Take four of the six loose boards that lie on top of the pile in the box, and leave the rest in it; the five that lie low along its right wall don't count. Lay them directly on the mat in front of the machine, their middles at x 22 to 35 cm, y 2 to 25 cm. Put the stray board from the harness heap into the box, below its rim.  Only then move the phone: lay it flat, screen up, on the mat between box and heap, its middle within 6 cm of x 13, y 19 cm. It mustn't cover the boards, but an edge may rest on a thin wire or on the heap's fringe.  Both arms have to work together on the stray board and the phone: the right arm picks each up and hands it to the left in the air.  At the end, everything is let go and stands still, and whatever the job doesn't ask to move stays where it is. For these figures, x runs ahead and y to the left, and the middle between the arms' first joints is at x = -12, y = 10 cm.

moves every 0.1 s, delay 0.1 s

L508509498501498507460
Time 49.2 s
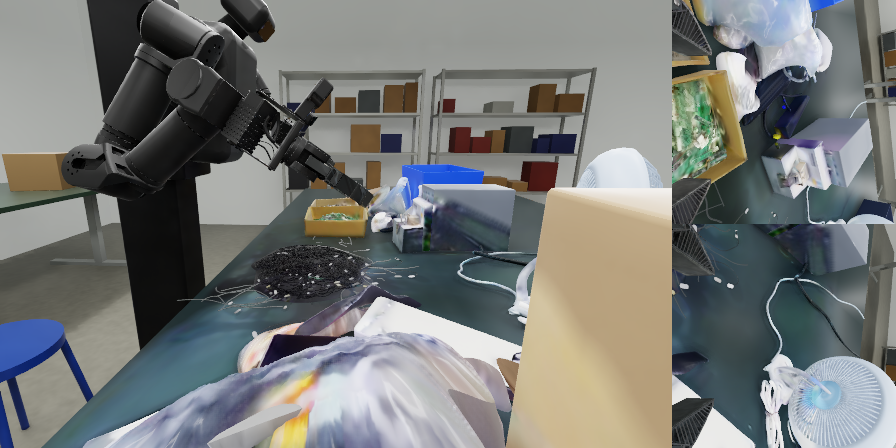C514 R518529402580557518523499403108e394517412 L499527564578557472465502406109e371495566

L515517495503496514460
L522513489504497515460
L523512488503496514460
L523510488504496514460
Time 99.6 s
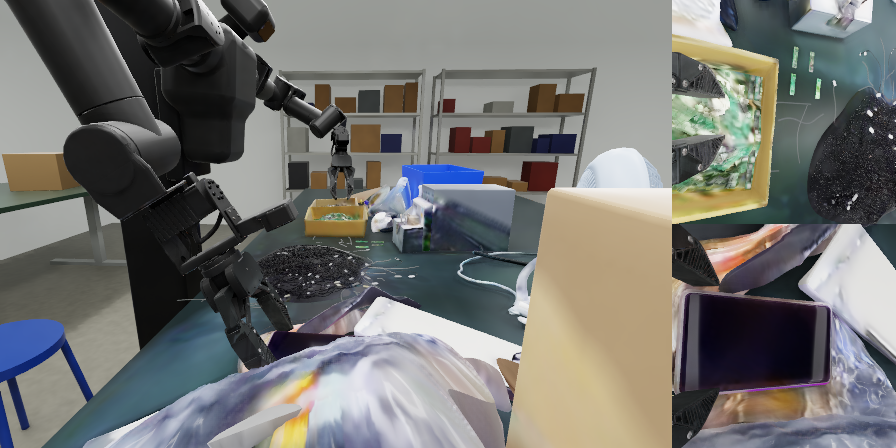C514 R483575354549587499497500400094e418441358 L506551550501586450400499496048e439455619

R504470513500498499490 L496500481501501499540
R503478521500494499490 L495500482502501500540
R503484525500491500490 L496500482502501500529
R502492532500489500490 L496499481502501500515
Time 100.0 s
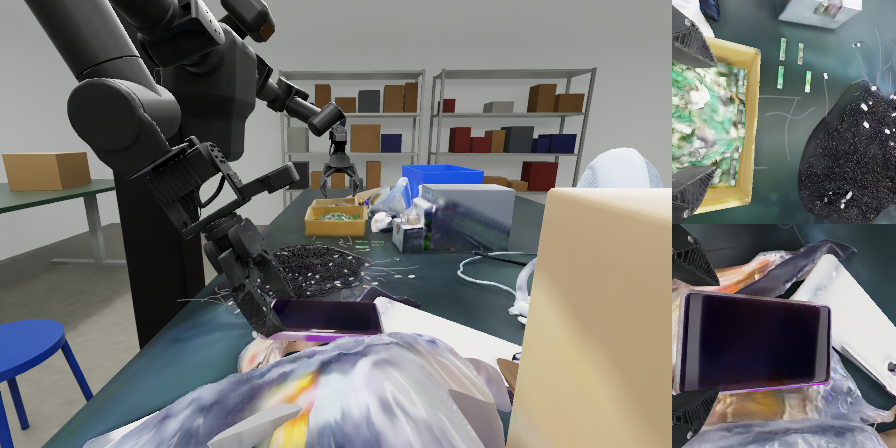C514 R484565360550587501502500400094e415432359 L504551542501588452400500497098e442457618

R503497535500487499490 L495500481502501500505
R501500538501487500490 L495500481
R502500538501487500490 L496500482502501499500
R503500538501486500490 L496500482
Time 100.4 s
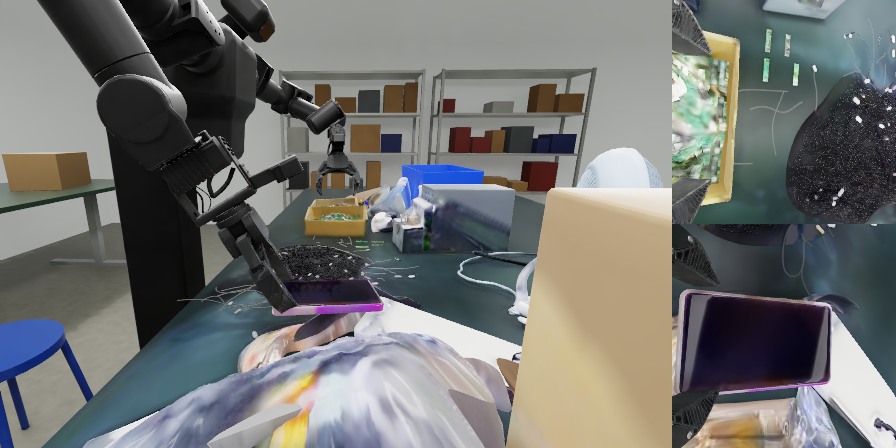C514 R485564374549587509520499402094e415431360 L502552535501589455400500498109e447459617

R503500538501486500490 L495499480501501500500
R503500538501486500490 L495500482502501500500
R503500539501486500490 L496500481
R502500539500487500490 L496500481502501500500
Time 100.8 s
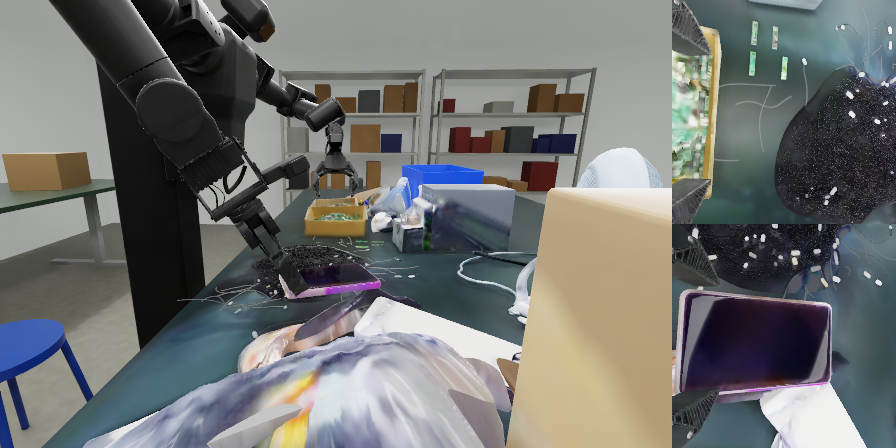C514 R486564388546587519539500408094e417433359 L500552528500590457400500499109e453462615

R502499539501486500490 L496500482502501500500
R503499539501486499490 L496499481502502499500e515515490
R503499538501486499490 L496500482e515516489
R502499540501486500490 L493501480501501501500
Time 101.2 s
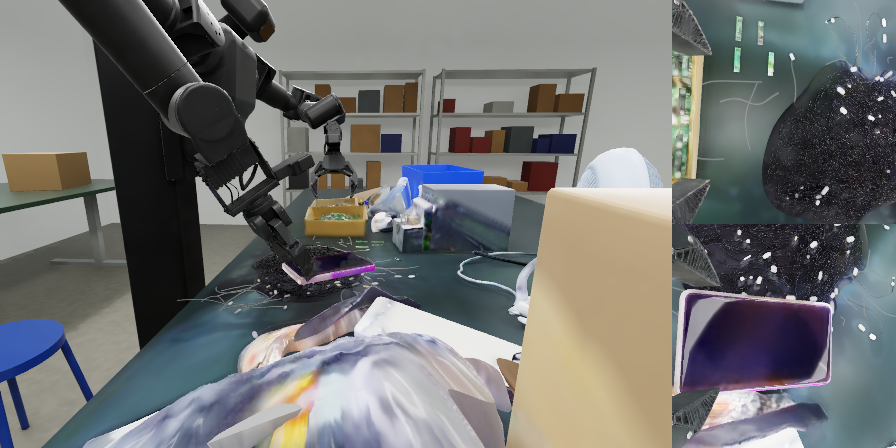C514 R487564402541587527556499417094e419437358 L499552521500592460400501501109e460466611

R503499539501486500490 L494501482502501500500
R504498540501486499490 L495500481502501499500
R504498539501487499490 L495501481502501500500
R503498540501486500490 L494501481
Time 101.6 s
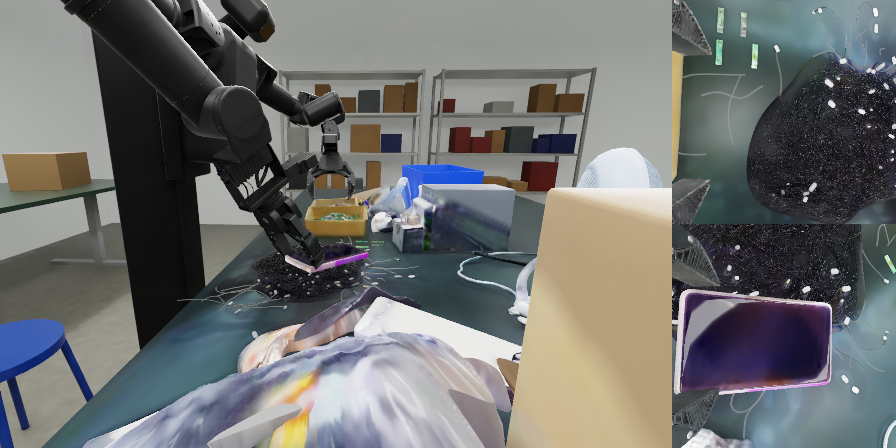C514 R487564416535587534571500429094e422443357 L497552513500593463400500502109e467472606

R504498539501486499490 L495501482502501500500
R505497540502486499490 L495501483
R503498540501486500490 L496501481502501500500
R505497540501486499490 L496502482
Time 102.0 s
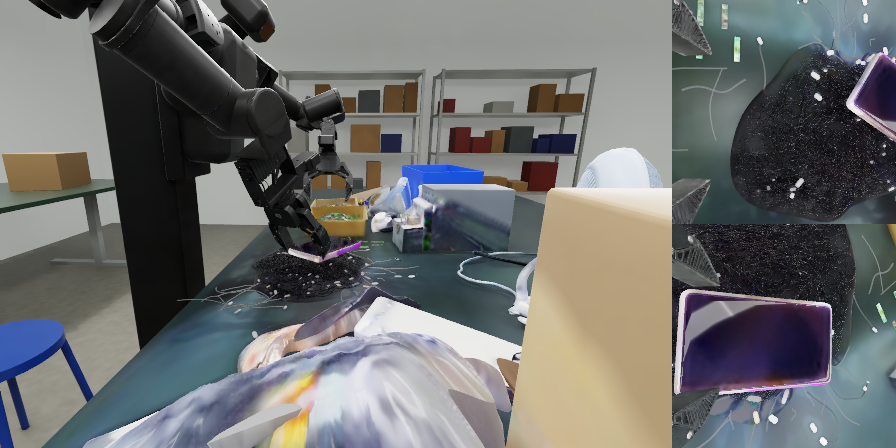C514 R487564431527587541583500445094e426452357 L494552506499594466400500503109e474477598

R505496541502486499490 L495501481502500500500
R504497539501486499490 L495503484
R504497540501487499490 L495504483501501500500e514505481
R503497540502487499490 L496507488e513499485
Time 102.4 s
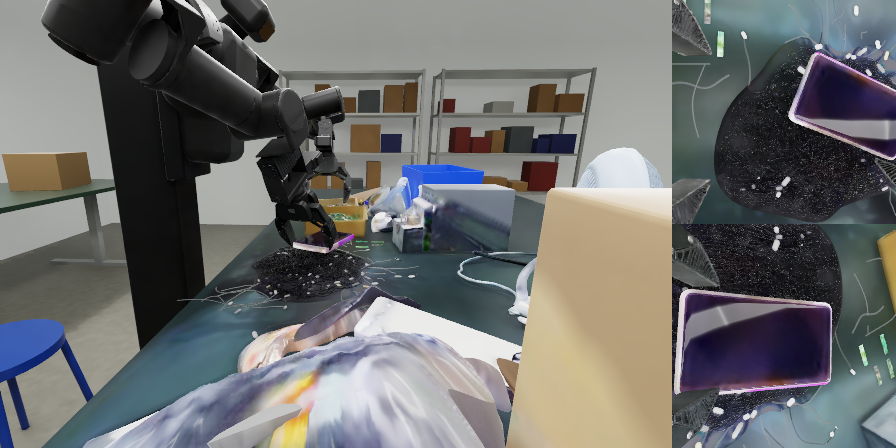C514 R488564445518587545593500462094e432464359 L492553499499595469400500504109e479483589

R503497540502486499490e514538514 L500507490502500500500
R502498536501487499490e514536515 L499509492
R501497533502490500490 L497509493
R500498527501491500490 L498509496e507493497
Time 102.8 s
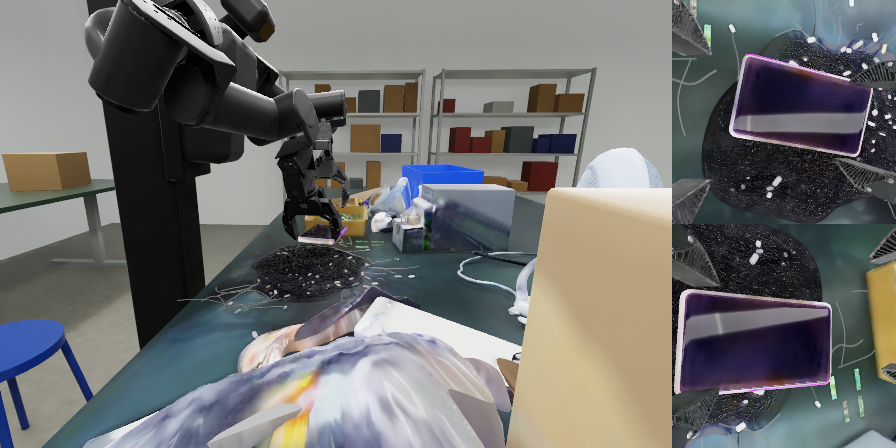C514 R489564459510587548598500480094e438477364 L492555495499595470400500504109e483484584

R502499515500495499490 L498506498e509487499
R500499513501496500490 L503505501
R500499513501496500490 L502506502
R500499514501496500490 L501507502
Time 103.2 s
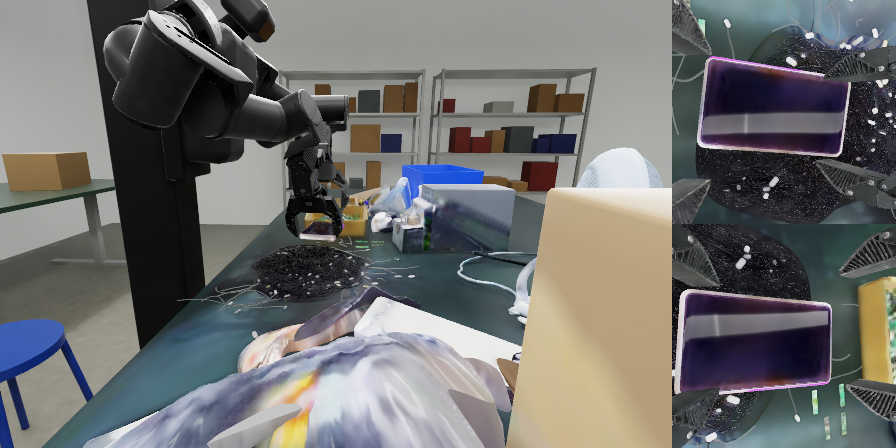C514 R490564465506587549599500487094e443482367 L491557493499595470400500505109e485482583

R500499511500496500490 L500506501e506488501
R500499509500496500490 L500505501e508485501
R500499508500497499490 L504504504
R500500507500498499490 L502504503
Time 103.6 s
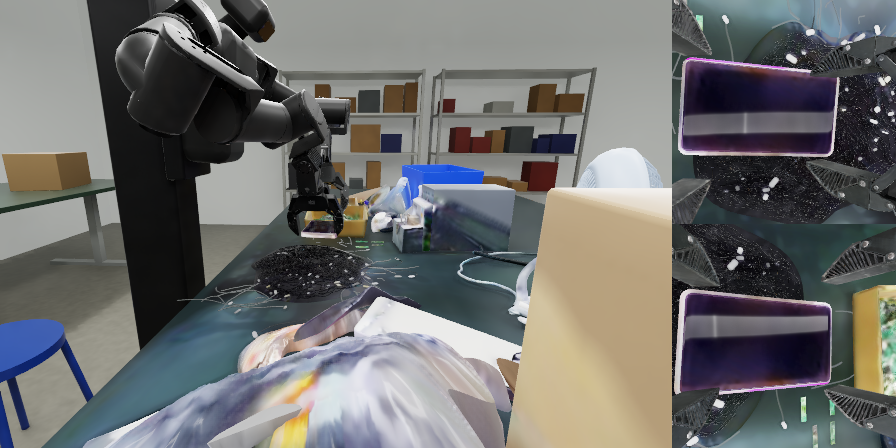C514 R490564468504587549600500492094e445484369 L491559493498595470400500505109e486479583

R499499508501498500490 L501504501
R499499508501497500490 L501504501e505490499
R500499506 L500504501e506488499
R500499505 L503502503
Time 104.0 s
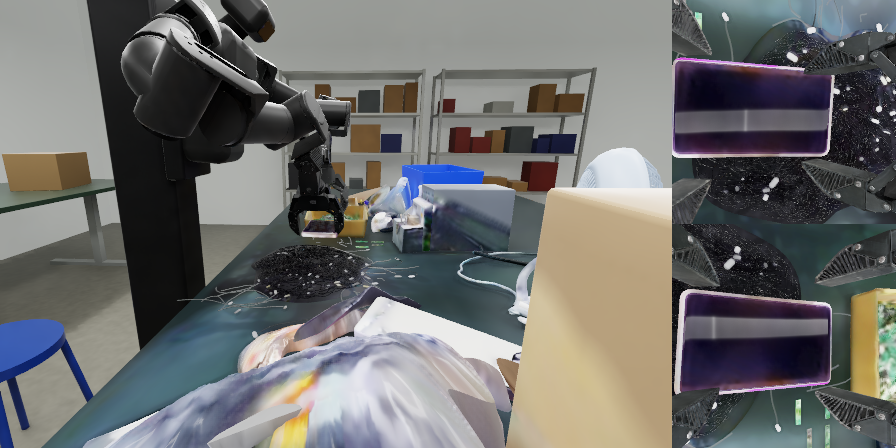C514 R490564470503587549600500494094e447485370 L491560493498595470400499504109e487477584

R499499504 L502501502
R499499503
R499499502
R499499502
R499499502
R499499502
hold
